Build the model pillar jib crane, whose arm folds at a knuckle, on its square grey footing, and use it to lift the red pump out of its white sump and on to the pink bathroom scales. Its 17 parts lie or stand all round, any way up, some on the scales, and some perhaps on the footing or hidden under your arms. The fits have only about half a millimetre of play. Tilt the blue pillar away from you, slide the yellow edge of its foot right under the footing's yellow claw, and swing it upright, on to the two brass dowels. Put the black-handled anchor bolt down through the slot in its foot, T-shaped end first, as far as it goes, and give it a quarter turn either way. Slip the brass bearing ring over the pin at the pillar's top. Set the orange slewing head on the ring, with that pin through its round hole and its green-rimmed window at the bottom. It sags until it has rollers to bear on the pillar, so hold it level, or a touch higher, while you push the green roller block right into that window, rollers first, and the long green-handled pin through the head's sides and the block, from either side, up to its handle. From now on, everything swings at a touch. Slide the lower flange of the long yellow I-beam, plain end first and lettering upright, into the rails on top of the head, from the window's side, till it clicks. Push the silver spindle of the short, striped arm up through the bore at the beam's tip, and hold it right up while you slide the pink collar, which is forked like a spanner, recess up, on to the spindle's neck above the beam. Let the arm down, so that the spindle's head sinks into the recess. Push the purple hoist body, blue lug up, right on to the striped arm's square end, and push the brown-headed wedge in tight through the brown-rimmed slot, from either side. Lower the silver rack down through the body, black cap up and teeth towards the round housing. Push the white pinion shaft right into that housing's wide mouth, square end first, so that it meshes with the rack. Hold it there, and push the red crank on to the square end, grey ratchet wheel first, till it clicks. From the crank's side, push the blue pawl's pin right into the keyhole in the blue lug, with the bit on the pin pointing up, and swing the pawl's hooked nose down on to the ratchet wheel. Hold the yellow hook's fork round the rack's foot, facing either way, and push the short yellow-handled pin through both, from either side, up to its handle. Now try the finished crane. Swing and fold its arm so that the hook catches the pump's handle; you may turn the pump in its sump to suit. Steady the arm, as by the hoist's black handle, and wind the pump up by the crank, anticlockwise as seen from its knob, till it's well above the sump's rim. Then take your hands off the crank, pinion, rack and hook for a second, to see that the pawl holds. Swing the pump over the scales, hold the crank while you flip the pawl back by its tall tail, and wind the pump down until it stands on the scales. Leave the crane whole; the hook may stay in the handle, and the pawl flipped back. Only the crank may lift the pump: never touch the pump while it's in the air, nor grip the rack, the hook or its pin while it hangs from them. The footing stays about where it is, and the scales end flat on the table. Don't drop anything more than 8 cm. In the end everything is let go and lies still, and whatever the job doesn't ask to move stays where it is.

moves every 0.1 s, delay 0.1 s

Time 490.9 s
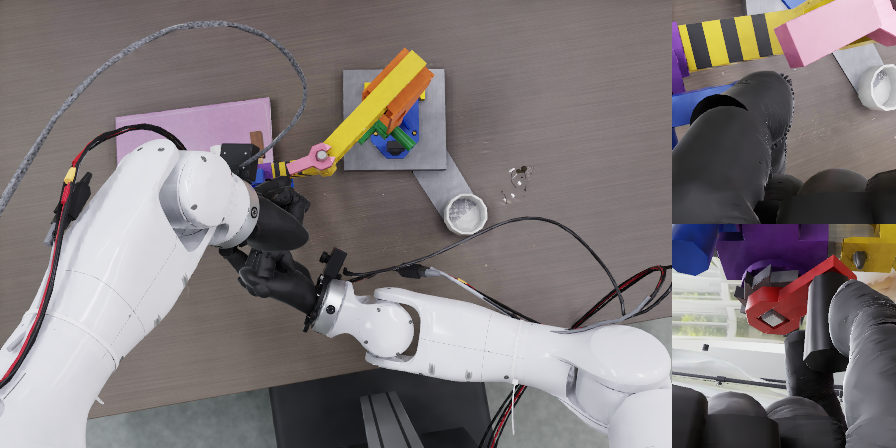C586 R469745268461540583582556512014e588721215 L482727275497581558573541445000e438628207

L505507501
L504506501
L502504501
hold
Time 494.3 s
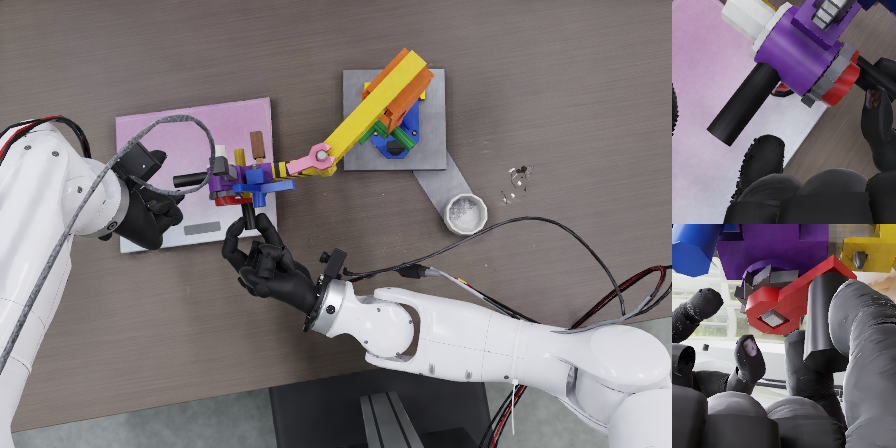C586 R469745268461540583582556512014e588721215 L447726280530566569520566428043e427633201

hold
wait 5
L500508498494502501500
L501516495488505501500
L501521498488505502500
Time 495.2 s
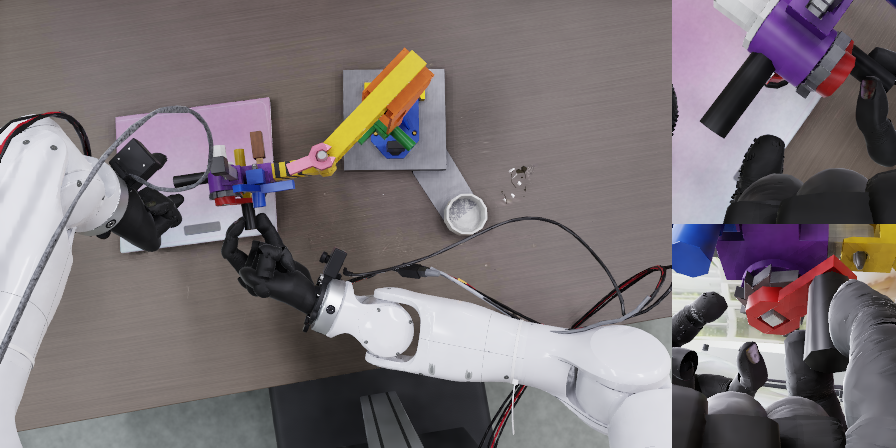C586 R469745268461540583582556512014e588721215 L447727278531570564518562423043e428635203

L499521501491504502500
L499517501493503501500
L499513503496501500500
L499510506
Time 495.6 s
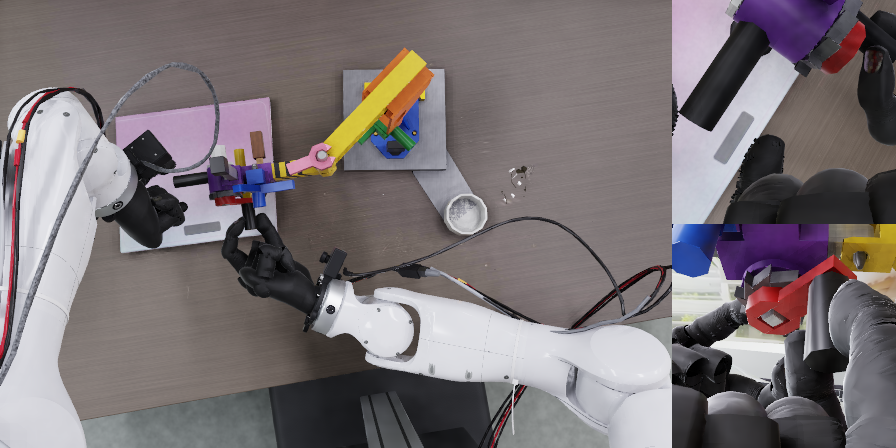C586 R469745268461540583582556512014e588721215 L447734278533578553513552415043e434641211

L499508506
L500507505
L500505503
L500505503
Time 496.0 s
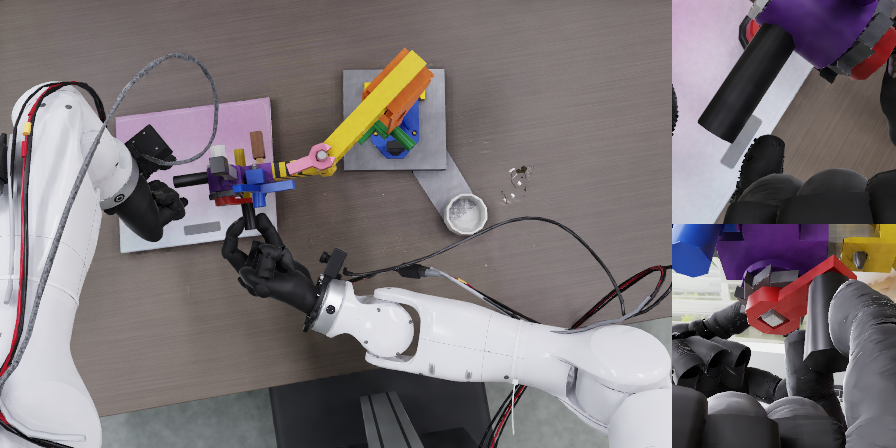C586 R469745268461540583582556512014e588721215 L447737280533579552513551415043e435645213

L500506504
L501506503
L501504502500500500476
L501501501500500500476
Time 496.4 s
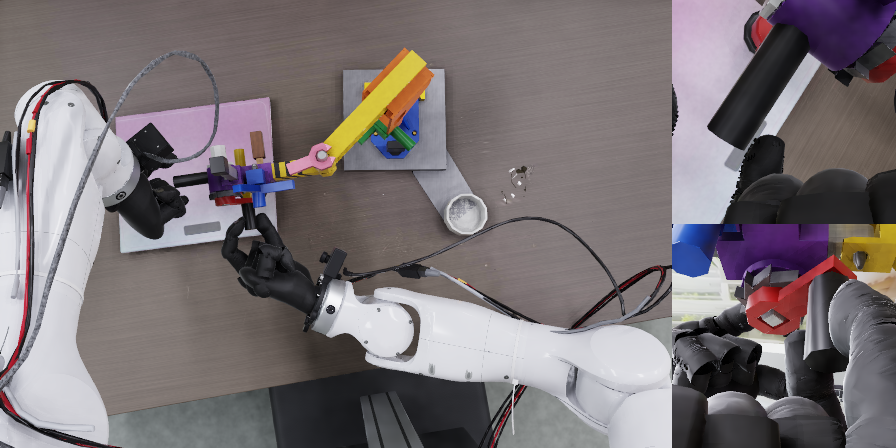C586 R469745268461540583582556512014e588721215 L446739280533579552513551415037e436647214

L501500501501500500492
hold
hold
hold
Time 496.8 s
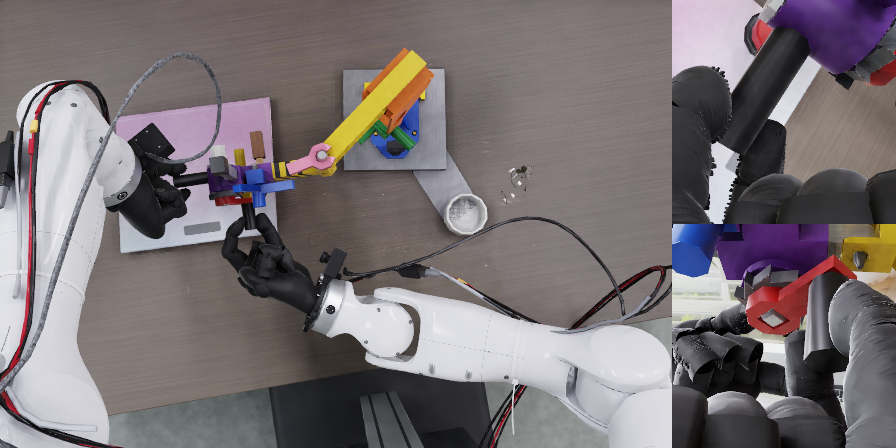C586 R469745268461540583582556512014e588721215 L447739281533578552512552415020e436647214

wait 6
L500500500500500500493
L500500500500500500493
hold
hold
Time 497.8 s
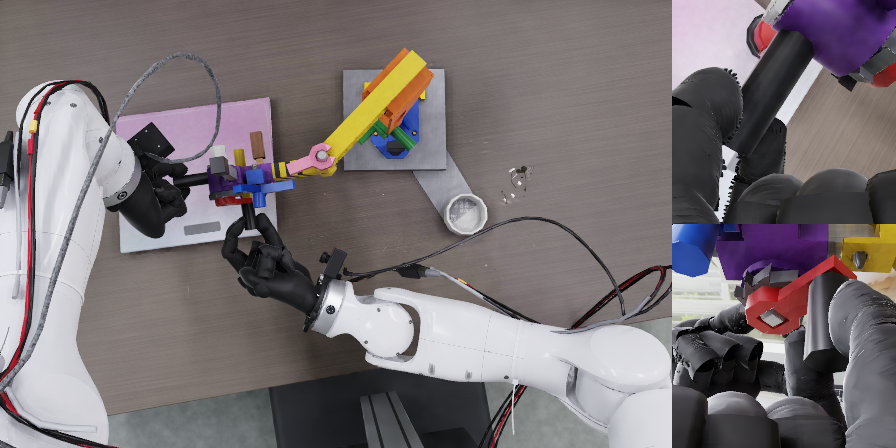C586 R469745268461540583582556512014e588721215 L447739281533578553513552415014e436646214

hold
hold
L500501500499500500487
L500501500499500500487
L500501500500501500489
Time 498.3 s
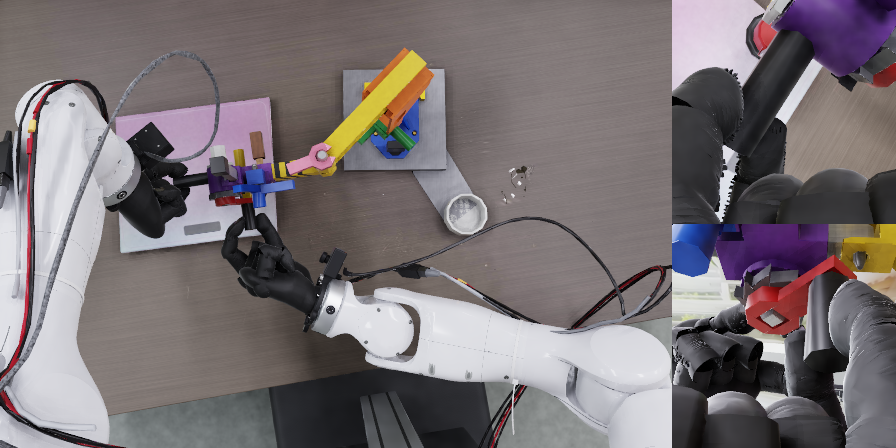C586 R469745268461540583582556512014e588721215 L447739281533578553513551415014e436647214

L500500500500500500489
L500500500500500500489
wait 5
R496503501
R492506501
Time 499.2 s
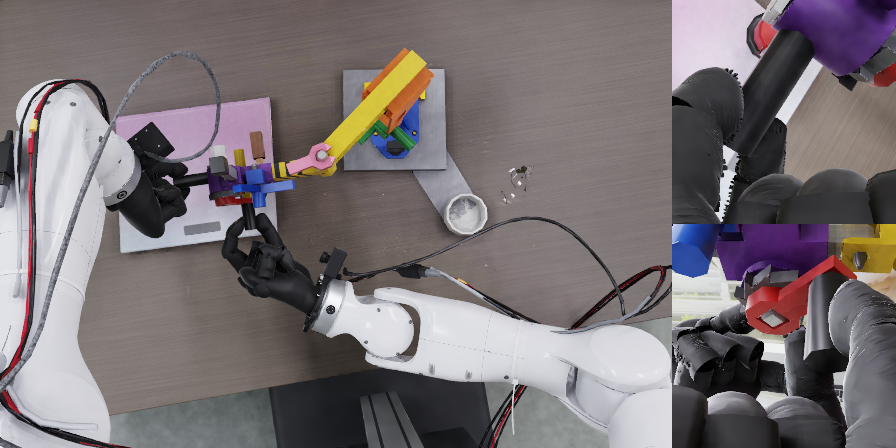C586 R469745268461540583582556512014e588721215 L447739281533578553512552415014e436647214

R489507500
R488506500
R487504500
R486502499
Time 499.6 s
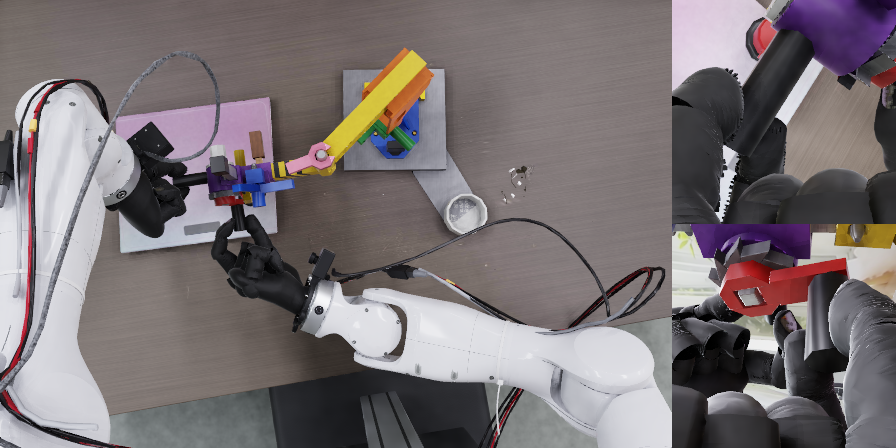C586 R464747268460540583582556512014e583722214 L446739281533578553512552415014e436647214

R486500499
R487498499
R487495500
R488493500
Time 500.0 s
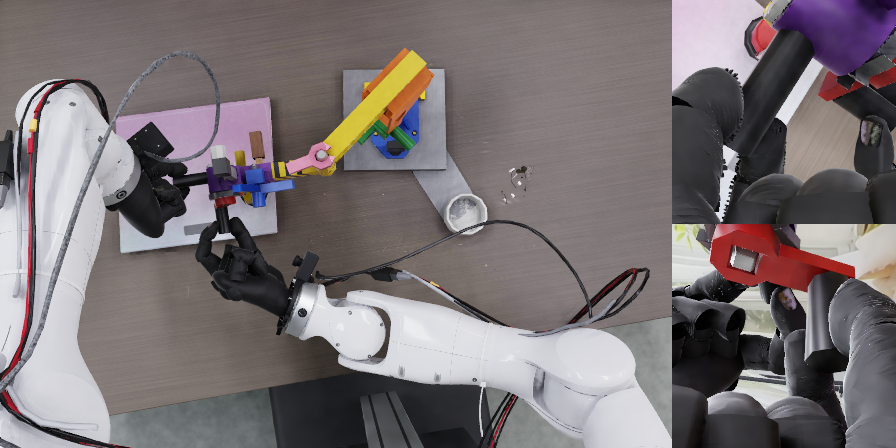C586 R459747267460540583582556512014e578722214 L446739281533578553512552415014e436647214

R489491500
R491489500
R493487501
R494485501
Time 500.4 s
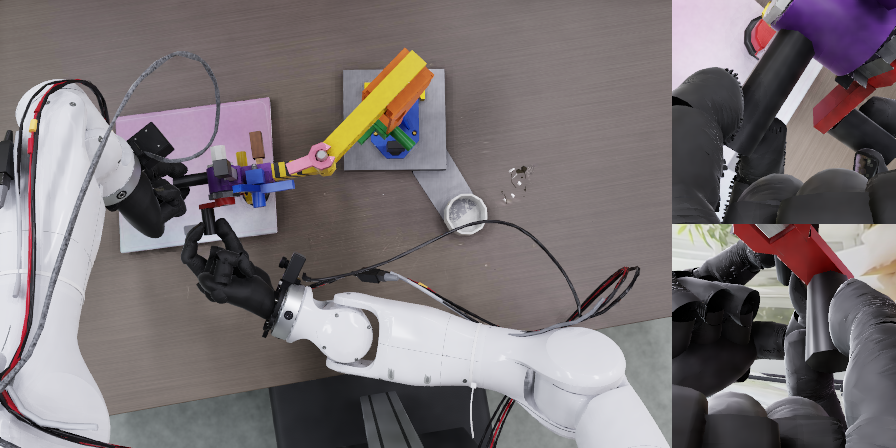C586 R455743266461540583582556512014e575721215 L447739281533578553512552415014e436647214

R496484501
R498483501
R501484502
R504484502
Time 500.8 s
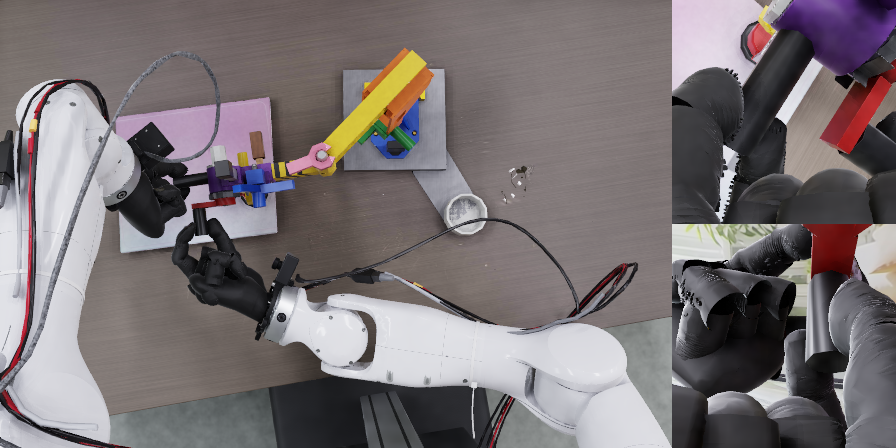C586 R453738266461540583582556512014e575720216 L447739281534578552512552415014e436647214

R506485503
R508486503
R510488504
R511489504
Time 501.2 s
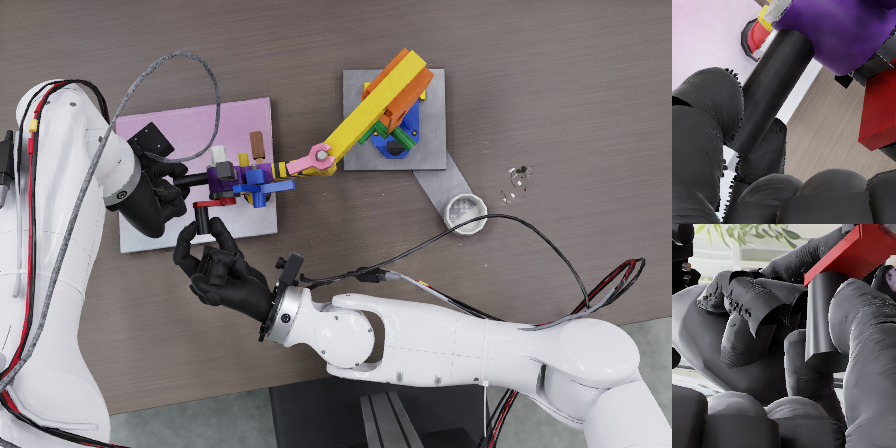C586 R455732266460540583582556512014e579719217 L447739281534578552512552415014e436647214

R513491505
R515493505
R516496505
R515498505
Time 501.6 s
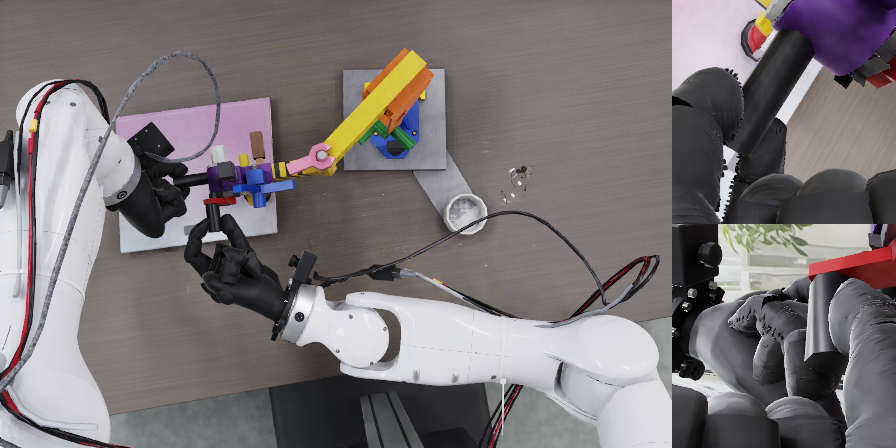C586 R460729266460539583582556513014e584718218 L447739281534578552512552415014e436647214

R510500504
R509501503
R509502503
R509503503
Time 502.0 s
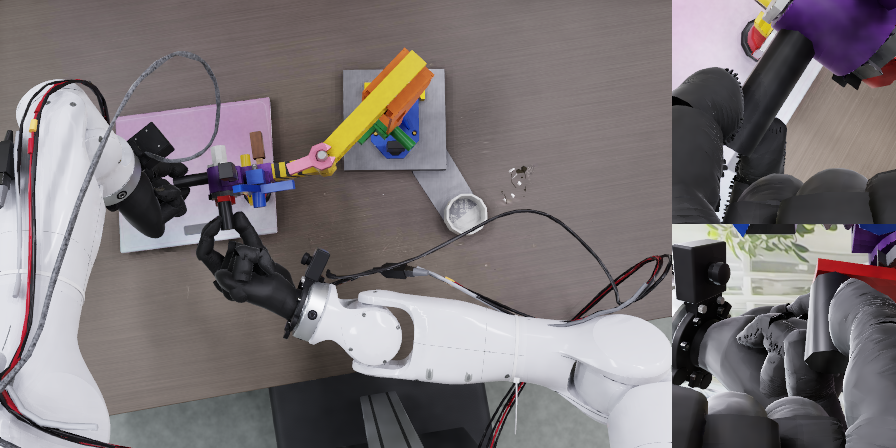C586 R464729267460539583582556513014e588718218 L447739281533578552512552415014e436647214

R507503503
R507504503
R507504503
R508505503
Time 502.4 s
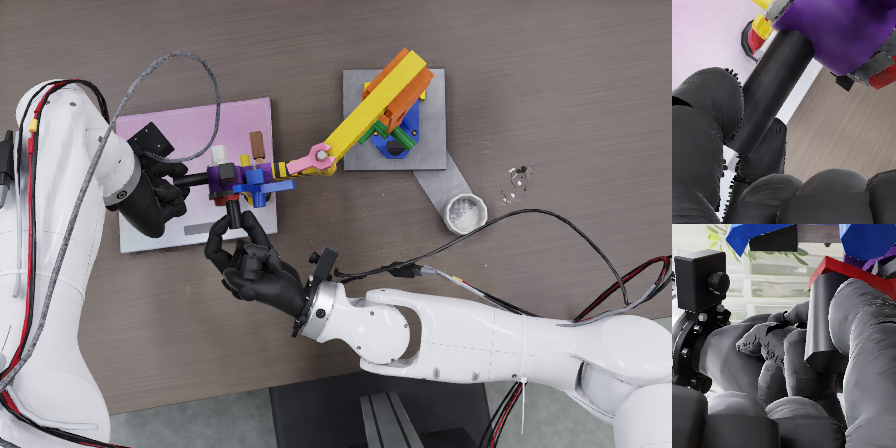C586 R466730267460539583582556513014e590718218 L447739281533578553512552415013e436647214

R505504503
R503503502
R502502502
R502502502
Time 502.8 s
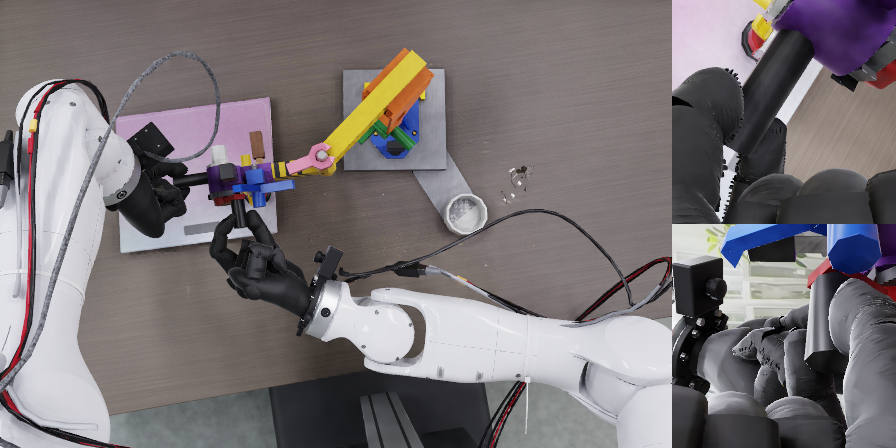C586 R468730268460539583582556512014e591718218 L447739281533578553512552415013e436647214

R501502502
R501502502
R501501502
R501501502
R501501501
R501501501
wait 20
R501501501500501500514
R501501501500501500508
R500500501500500499505
R499499499
R499498498
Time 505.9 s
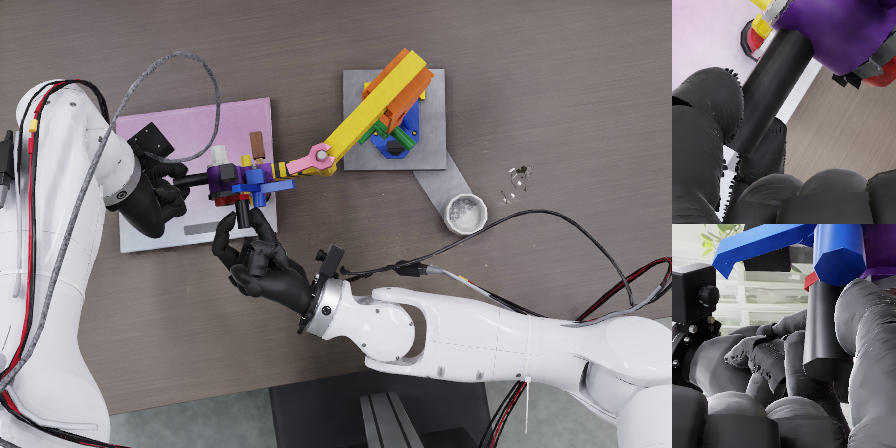C586 R468731269462540583583555511017e591718218 L447739281534578552512551415013e436647214

R498498498
R498498497501500501525
R498498497501500501525
R498500497500499500511
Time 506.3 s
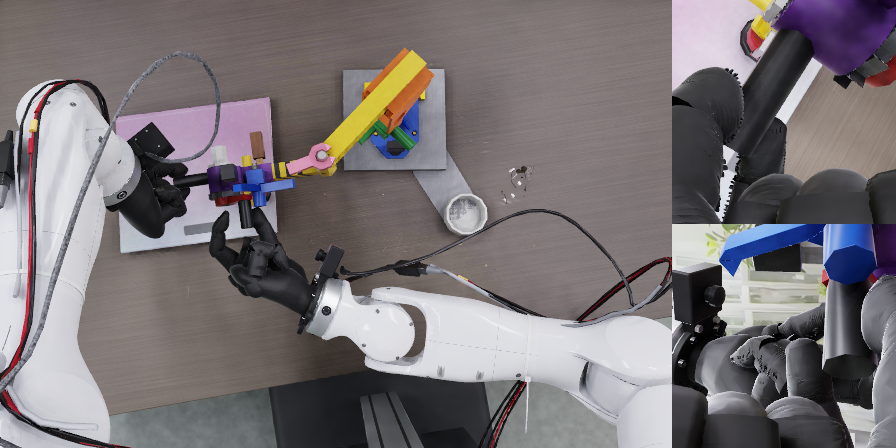C586 R468730268461539584582556512034e591718218 L447739281534578552512551415013e436647214

R499502498
R499502498
R499501498
R500501498
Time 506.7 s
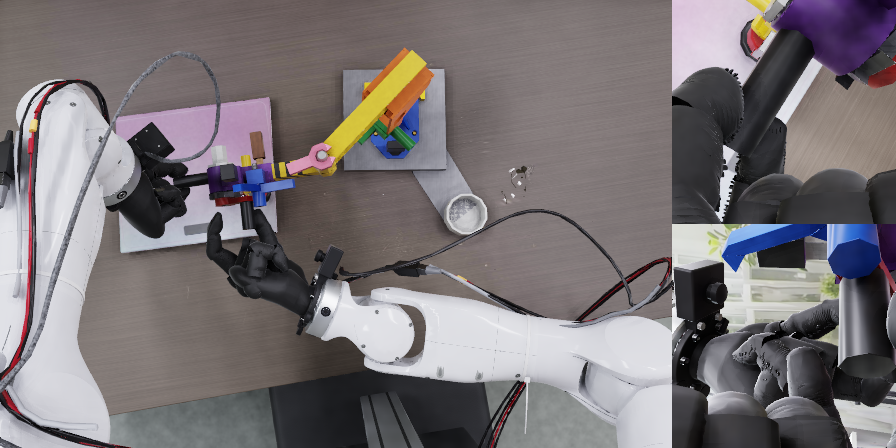C586 R468730268461539583582556512040e591718218 L447739281534578552512551415013e436647214

R500501499
hold
hold
L500500500500500500514
L500500500500500500507
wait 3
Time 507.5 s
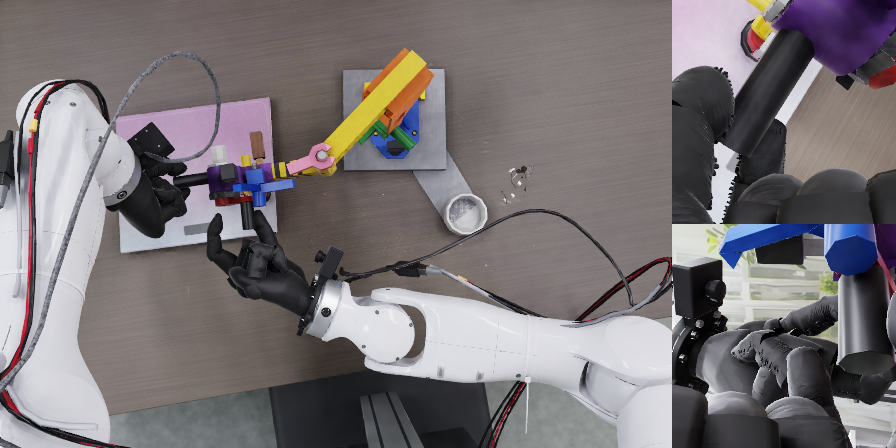C586 R468730268461539583582556512040e591718218 L447739281534578552512552415017e436647214

hold
L500500500500500500524
L500500500500500500524
L500500500500500500511
hold
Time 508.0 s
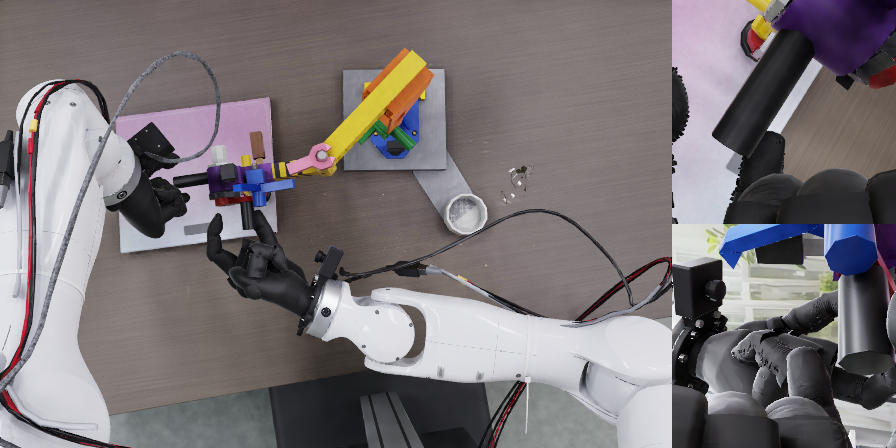C586 R468730268461539583582556512040e591718218 L447739281534578552512552415038e436647214

hold
hold
R501500490 L501492495
R503499481 L502484490
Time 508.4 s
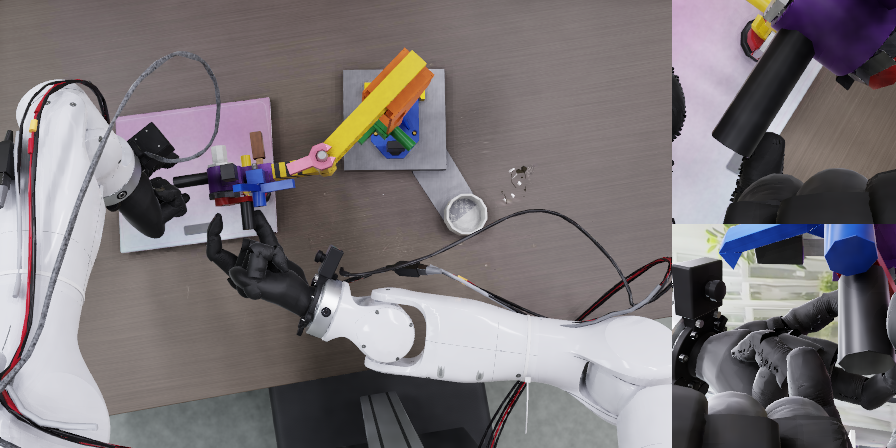C586 R468730268461539583582556512040e591718218 L447739280534578552513551415039e436646214

R507496471 L498474485
R510493469 L496472483
R509493472 L494475485
R506495480 L496483490
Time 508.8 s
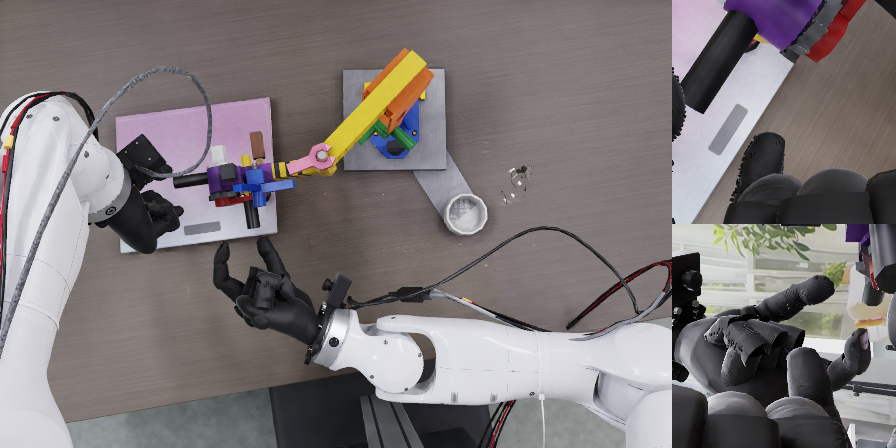C586 R471728257461539583582556513040e595719216 L446730275534578552513551415039e432638208

R506495485 L496487491
R506494487 L496488491
R505495488 L495489493
R504496490 L496491494
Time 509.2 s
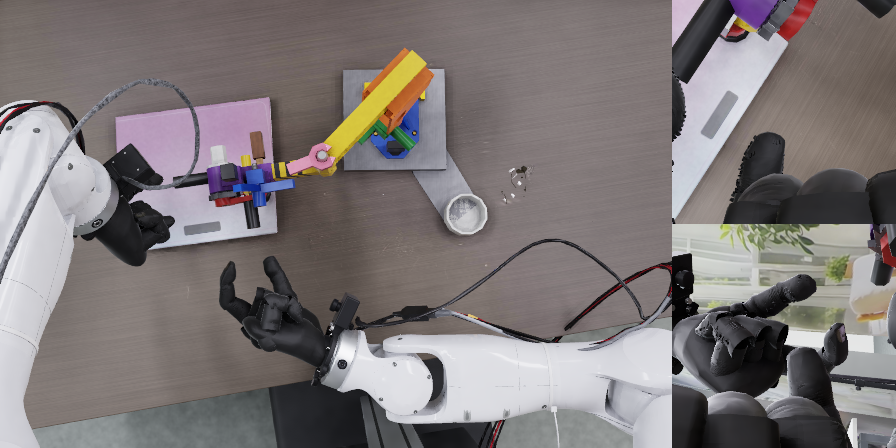C586 R473726251461539583582556513040e598719214 L445724271534578552512552415039e430634204

R504497492 L497493495
R504496493 L497494495
R503497493 L497494496
R503497493 L497494495
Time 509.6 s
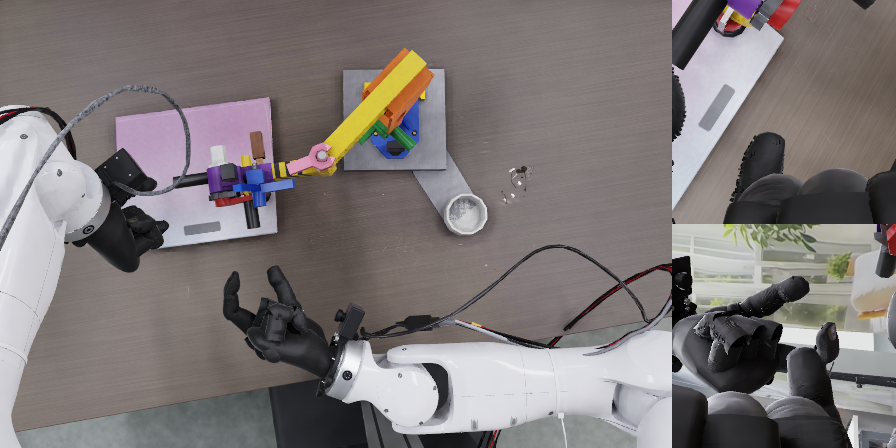C586 R474725249461539583582556513040e600719213 L443722270534578552512552415039e428632202

R503497494 L497494496
R502498497 L498497498
Le503496500
hold
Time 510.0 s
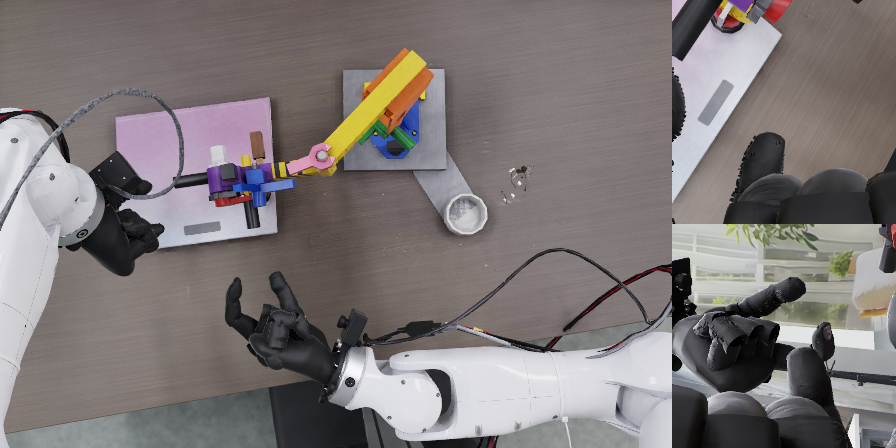C586 R475724247460539583582556513040e600719213 L443720269534578553513552415039e428631201

hold
hold
hold
hold
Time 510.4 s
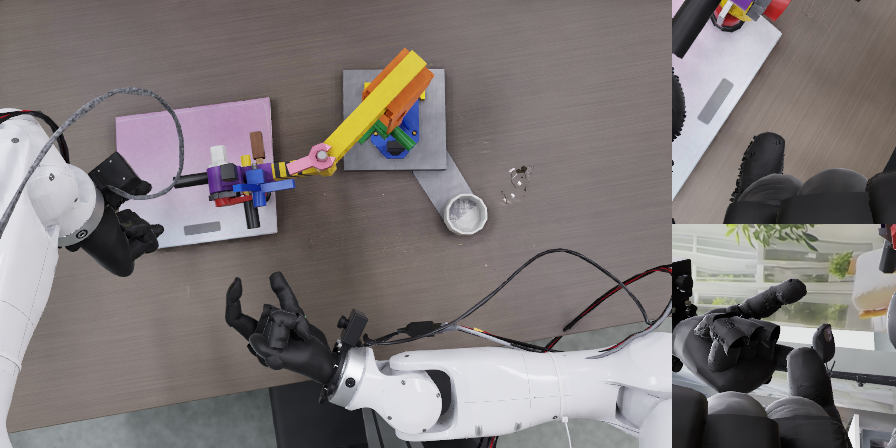C586 R475724247461539583582556513040e600719213 L442720269533578552513551415039e429630201

hold
hold
hold
hold
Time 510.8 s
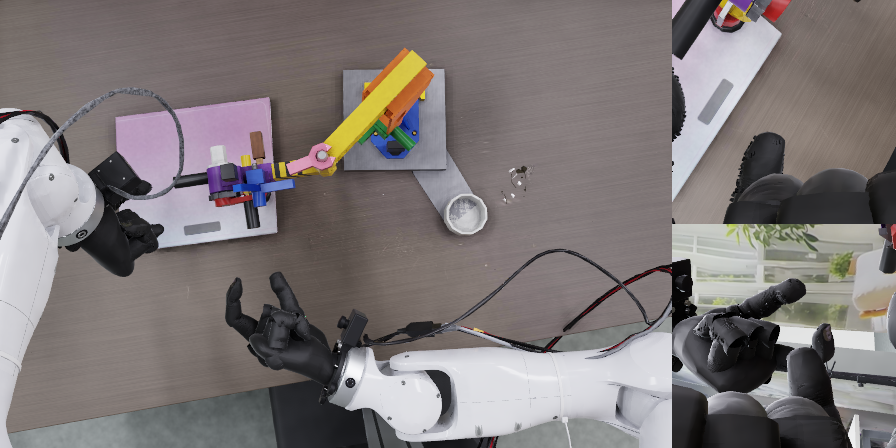C586 R475724247461539583582556513040e600719213 L443720269533578552513552415039e429630201

hold
hold
hold
hold
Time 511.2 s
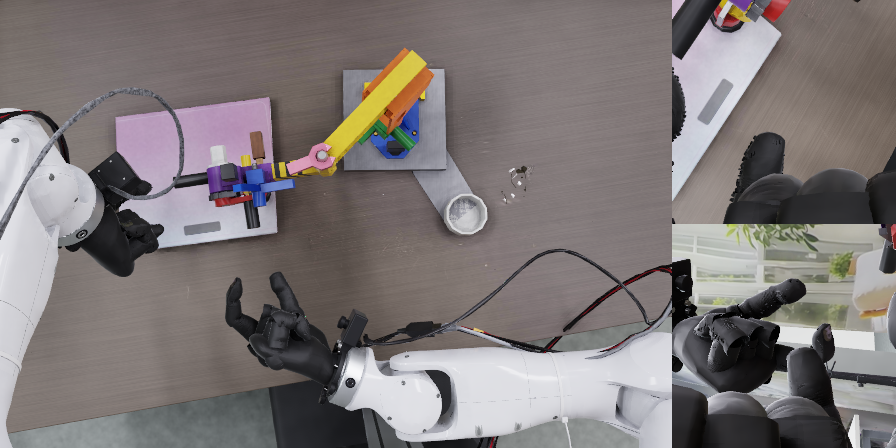C586 R475724247461539583582556513040e600719213 L443720269534578552513551415039e429630201

hold
hold
hold
hold
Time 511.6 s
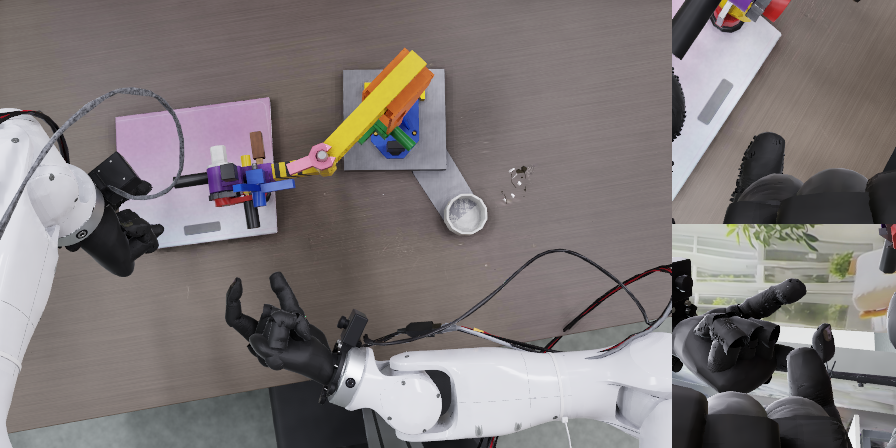C586 R475724247461539583582556513040e600719213 L443720269534578552513551415039e429630201

done
